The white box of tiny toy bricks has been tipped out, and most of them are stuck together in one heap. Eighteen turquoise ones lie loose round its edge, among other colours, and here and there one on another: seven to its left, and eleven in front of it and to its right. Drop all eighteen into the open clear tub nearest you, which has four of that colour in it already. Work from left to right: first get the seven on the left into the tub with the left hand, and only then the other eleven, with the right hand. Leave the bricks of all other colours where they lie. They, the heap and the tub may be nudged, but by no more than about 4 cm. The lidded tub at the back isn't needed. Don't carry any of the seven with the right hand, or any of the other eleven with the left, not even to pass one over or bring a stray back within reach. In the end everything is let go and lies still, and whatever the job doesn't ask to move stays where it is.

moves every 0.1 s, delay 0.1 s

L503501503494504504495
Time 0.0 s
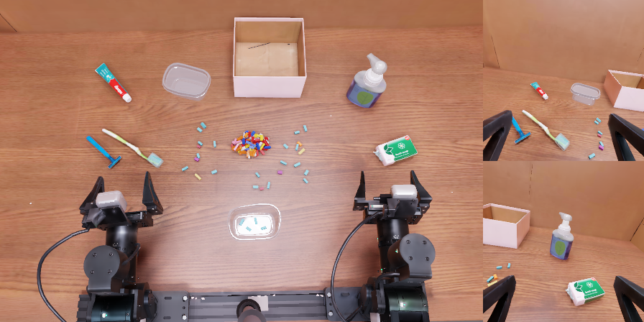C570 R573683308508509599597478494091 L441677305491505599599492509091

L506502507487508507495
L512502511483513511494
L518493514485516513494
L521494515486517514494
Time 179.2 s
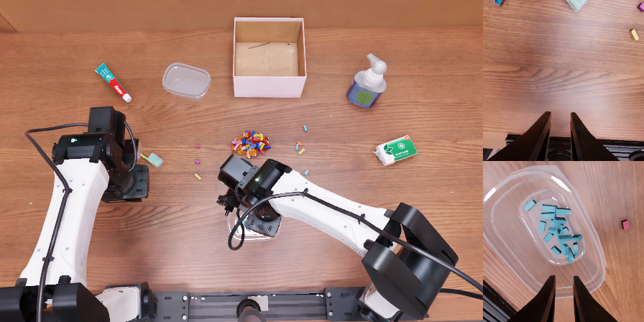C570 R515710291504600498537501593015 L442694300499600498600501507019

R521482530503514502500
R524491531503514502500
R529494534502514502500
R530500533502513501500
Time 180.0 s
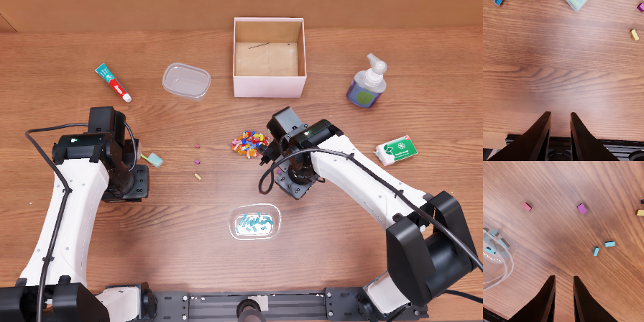C570 R531708309501600501566499575015 L442694300499600498600501507019

R515517512501504500500
R516518509500504499500
R516518505499504499500
R513516504499503499500
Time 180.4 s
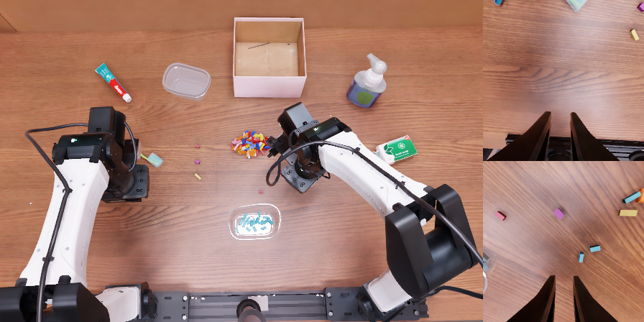C570 R534711314499600504571498570015 L442694300499600498600501507019

R512514503498503499500
R511513503498502499500
R511513503498503499500
R511513502498503499500
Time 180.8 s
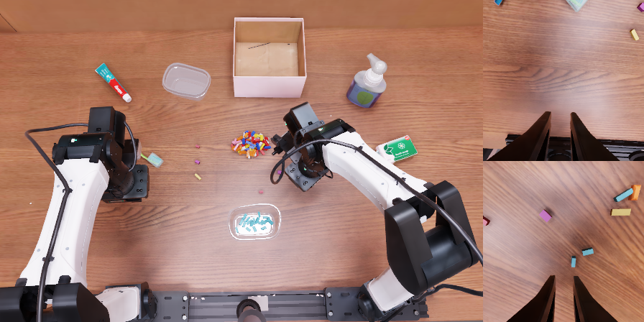C570 R536714316498600506573497568015 L442694300499600498600501507019

R510513501498502499500
R508510500
R507508499
R506507499
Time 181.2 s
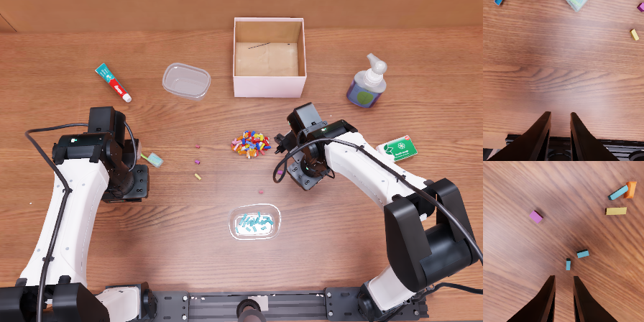C570 R537715317498600506575497566015 L442694300499600498600501507019

R506507499
R506507499
R505507499
R504506499
R502503499
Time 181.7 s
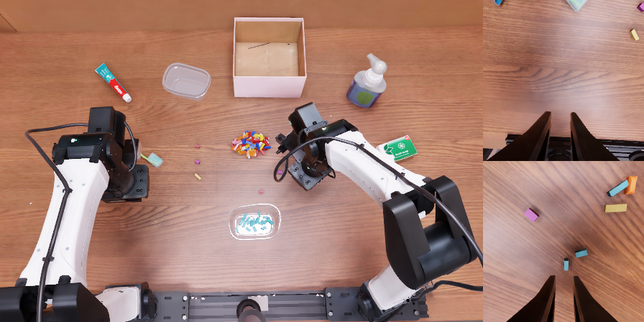C570 R538717317499600505575498566015 L442694300499600498600501507019

R502502499
hold
hold
hold
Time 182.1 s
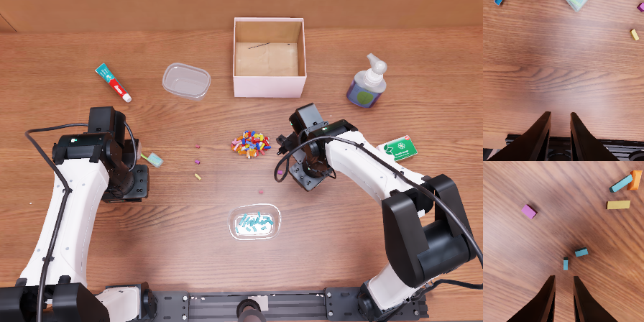C570 R539717316499600504575498566015 L442694300499600498600501507019

hold
R500507502500501500500
R500514504499503500500
R501517500496504499500
R502516495495504498500
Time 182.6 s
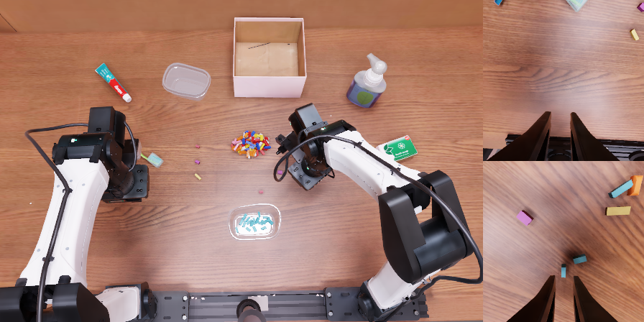C570 R539720317499600504575498566015 L442694300499600498600501507019

R501512495495504498500
R501510496496503498500
R501508497497503499500
R500505498498503499500
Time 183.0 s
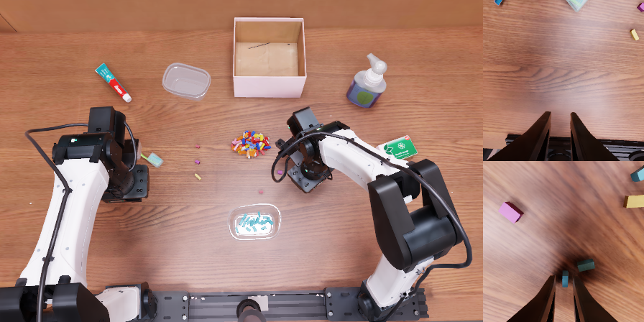C570 R539725316502600498576500565015 L442694300499600498600501507019

R500502499499503499495
R500502499499503500495
R499502499499502500495
R499502499499502500495
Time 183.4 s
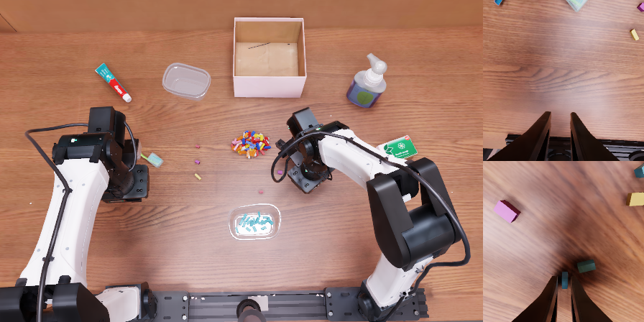C570 R540725316502600498576500565010 L442694300499600498600501507019

R499502498
R498502498
R498502498
R499502498
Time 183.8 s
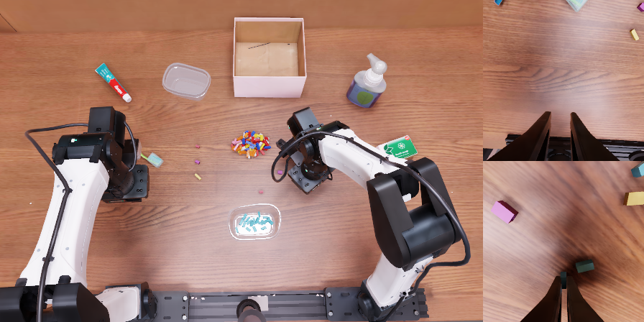C570 R540725316502600498577500564004 L442694300499600498600501507019

R499502499
R498495501501500501500
R497489504504500502500
R497481505505500502500
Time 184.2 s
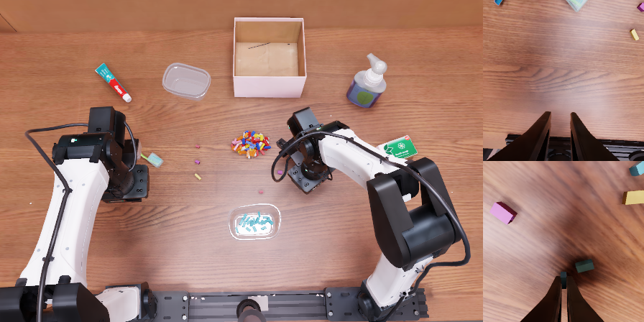C570 R540725316502600498577500563004 L442694300499600498600501507019

R498473505507500503500
R498462503509500504500
R500453501510500504500
R500462501509500503500
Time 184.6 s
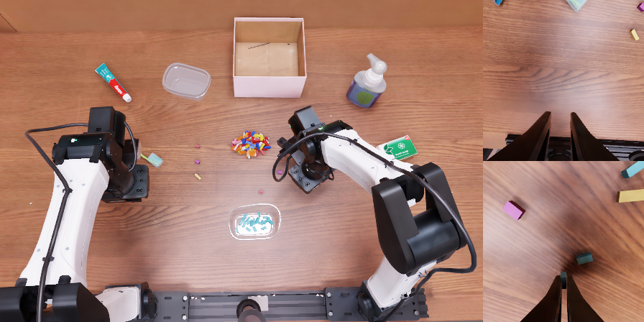C570 R539721315500600500578500563004 L442694300499600498600501507019

R500475503507499502500
R501485502504499501500
R501487502504499500500
R501487503504499500500
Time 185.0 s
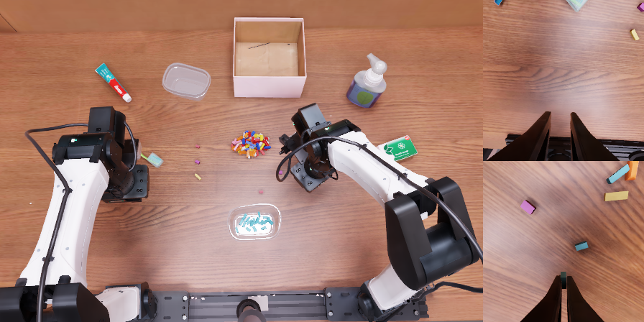C570 R539716315499600503578500563004 L442694300499600498600501507019

R501487503505499500500
R501487504505499500500
R501490503504499500500
R501496501
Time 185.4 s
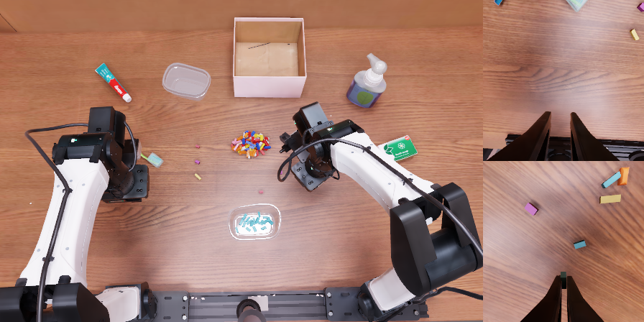C570 R539714316497600505578499563004 L442694300499600498600501507019

hold
hold
hold
hold
hold
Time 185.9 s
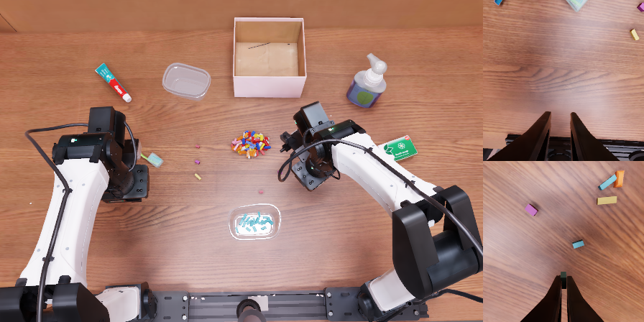C570 R539713316498600506578498563004 L442694300499600498600501507019

hold
hold
R492492493499507500500
R483484485498514500500
R473480482499519501500
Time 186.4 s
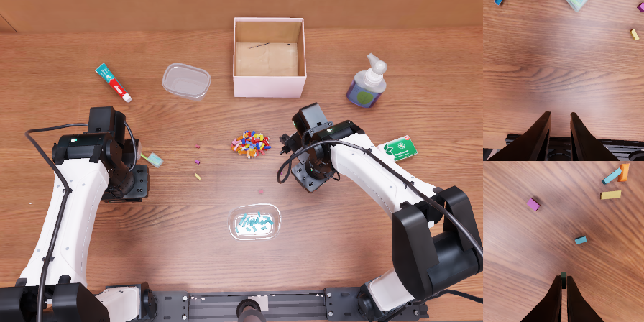C570 R539713313499600504578498562004 L442694300499600498600501507019

R468478485501523502500
R471481489502522502500
R470485486501523502500
R468488484501524502500
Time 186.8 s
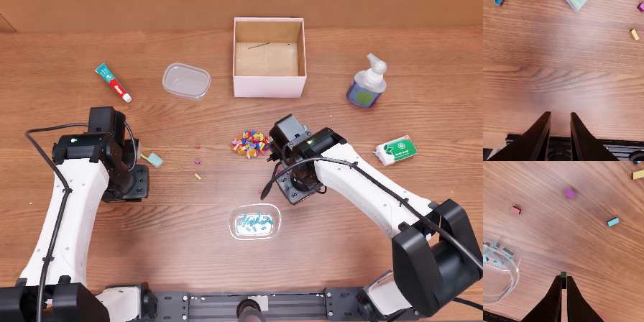C570 R530708305501600501586499551004 L442694300499600498600501507019

R470490485501523502500
R469495484501524502500
R469498484501524501500
R470500485501522501500
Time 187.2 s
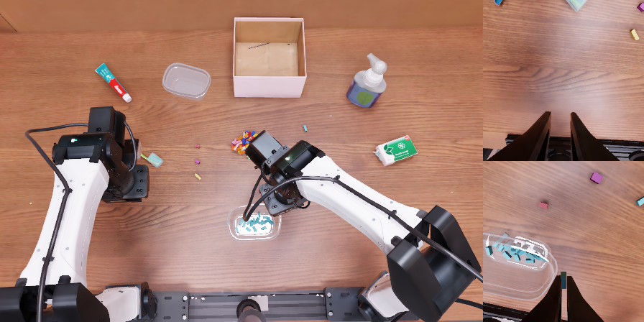C570 R521706297502600500593498536004 L442694300499600498600501507019

R479500493501518501500
R484507497500517500500
R486511499500515500500
R487515498499513500500
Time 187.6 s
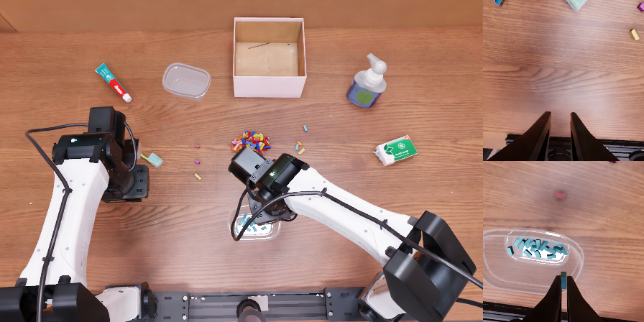C570 R515706292502600500597498523004 L442694300499600498600501507019

R488515498499511499500
R492516497498510499500
R493516497498509498500
R494516497498508498500
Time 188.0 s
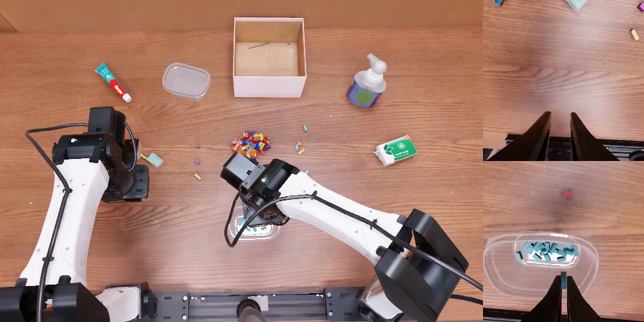C570 R511708292501600501599499515004 L442694300499600498600501507019

R495517495497508498500
R495517496498508498500
R497515496498506498500
R499514497498505498512
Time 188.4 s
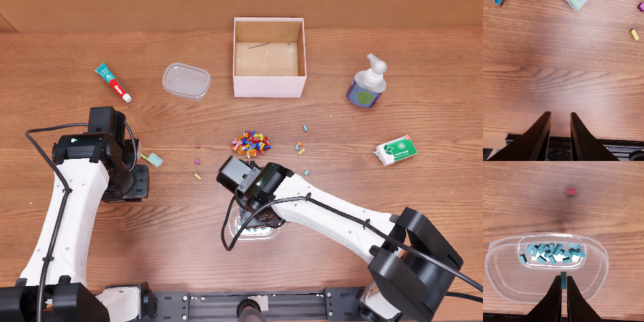C570 R510710291501600501599499511004 L442694300499600498600501507019

R500512499498504498512
R500511500498504498507
R500511500498503498500
R500511500498503498500
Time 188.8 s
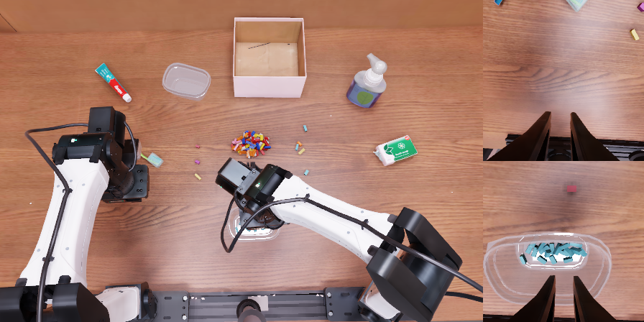C570 R509711290502600501600498509016 L442694300499600498600501507019

R500508499498502499500
R500505499
R500502500
hold
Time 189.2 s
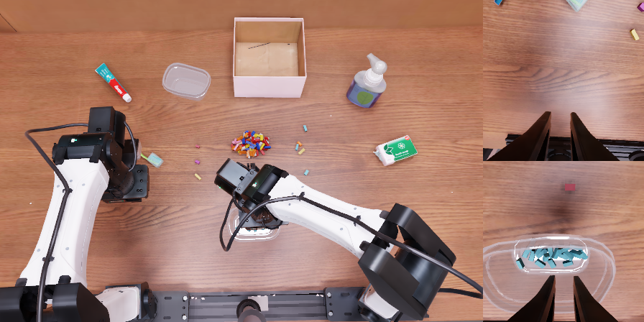C570 R509713290503600500600497507016 L442694300499600498600501507019

hold
hold
hold
R503489504500507500500
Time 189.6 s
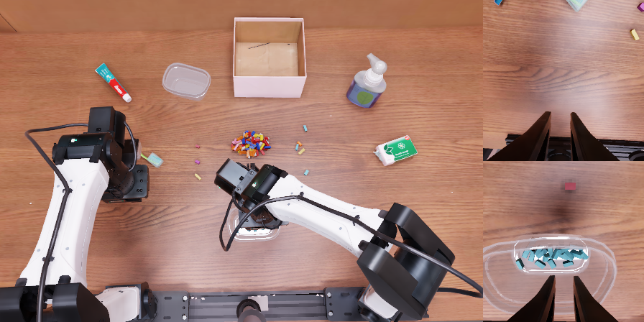C570 R509713290503600499600497507016 L442694300499600498600501507019

R506479507500514500500
R513473519501518501500
R515470532503519503500
R516471533504517504500
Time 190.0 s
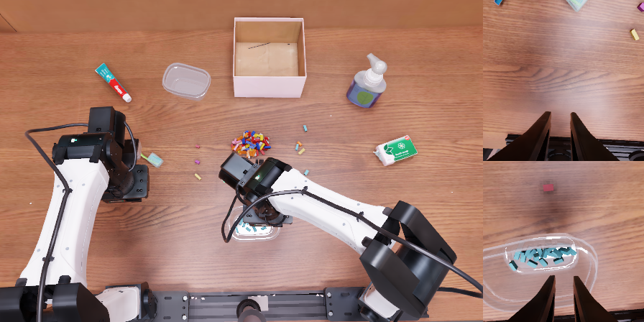C570 R513711292506600496600494494016 L442694300499600498600501507019

R518478534504514504500
R520483535505513504500
R523487537504513503500
R516488529504509503500
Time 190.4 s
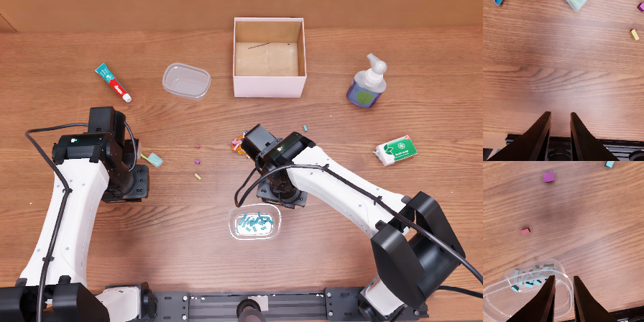C570 R521708303504600495597495476016 L442694300499600498600501507019

R516494529504508502500
R518502530503508501500
R522507534502509501500
R517505529502507501500
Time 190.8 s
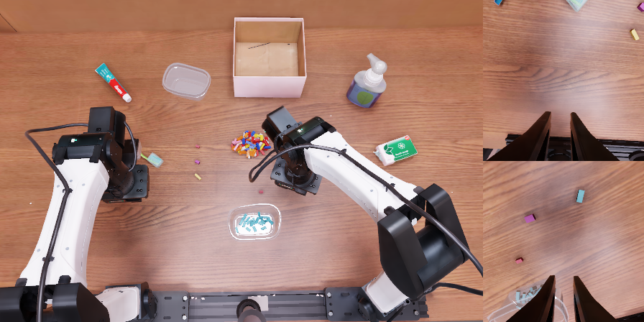C570 R529709311503600496593495462016 L442694300499600498600501507019

R512505525504505501500
R508505522505504502500
R509506519505504502500
R510508514503504501500
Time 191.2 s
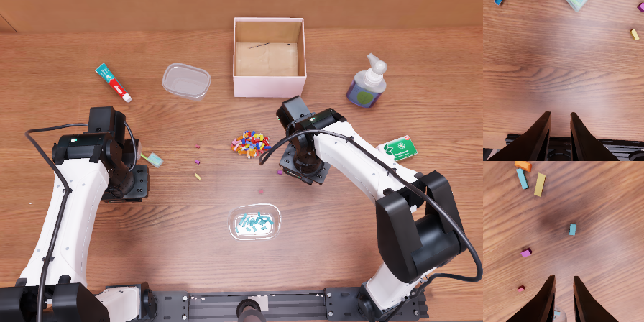C570 R533712318501600499589498454016 L442694300499600498600501507019

R509509509501503500500
R508508505500502500500
R508507505501502500500
R507506505501502500500
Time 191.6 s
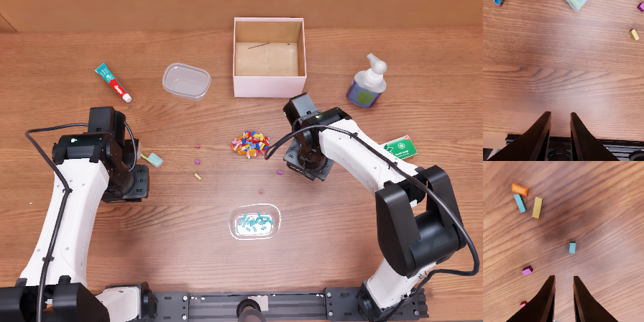C570 R535715322500600501587500451016 L442694300499600498600501507019

R507506505501502500500
R507506505500502500500
R506504503
R504502502
